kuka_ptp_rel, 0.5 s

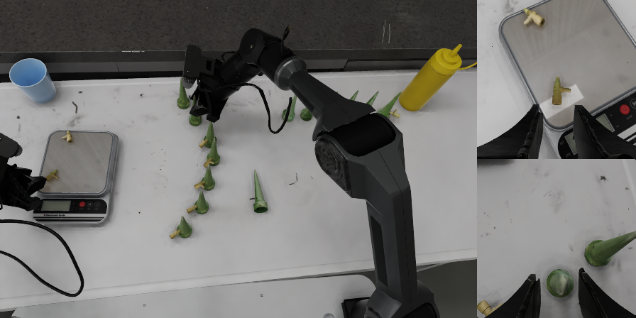R joints 21 137 -113 35 59 -75, 457 5 69, 6 55 -83, 99 -12 0, 31. L joints 26 82 -33 -50 40 92, 285 311 84, 46 -30 -83, -54 -84 0, 25. Camera 2 5 718, 44 -11 -89, -8 -99 9

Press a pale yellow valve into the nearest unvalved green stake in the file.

R: PTP_REL {A1 0.03, A2 -0.13, A3 0.35, A4 0.19, A5 -0.27, A6 -0.18}
R: GRIP(31.3)
L: PTP_REL {A1 -2.13, A2 4.48, A3 0.65, A4 -5.71, A5 -3.95, A6 5.72}
L: GRIP(24.2)
